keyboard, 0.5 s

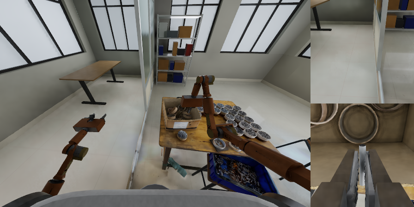R 283 516 522, 0 100 0, 100 0 3, 3. L -444 514 474, 2 16 99, 100 1 -2, 84. Base. Camera 719, 0 64 77, 100 0 0

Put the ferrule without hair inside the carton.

R> f34 w4 i1 x3
